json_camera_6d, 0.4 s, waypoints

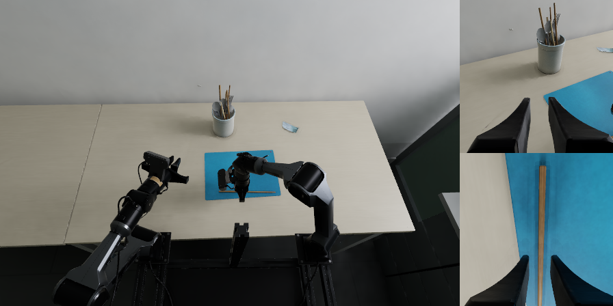R 44 150 1078, -1 52 85, 0 -85 52, 21. L -194 27 907, 30 -52 80, 94 30 -15, 19. Camera 1046, 2 -51 -86
{"right": {"position": [0.044, 0.150, 1.078], "rotation": [-1.000, -0.009, -0.006, 0.004, -0.854, 0.521], "gripper": 0.021}, "left": {"position": [-0.194, 0.027, 0.907], "rotation": [0.159, -0.796, -0.583, 0.941, 0.301, -0.154], "gripper": 0.019}}

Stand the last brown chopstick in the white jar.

{"right": {"position": [0.043, 0.164, 1.101], "rotation": [-1.000, -0.011, -0.023, -0.002, -0.862, 0.508], "gripper": 0.023}, "left": {"position": [-0.194, 0.027, 0.907], "rotation": [0.160, -0.796, -0.583, 0.941, 0.302, -0.154], "gripper": 0.019}}
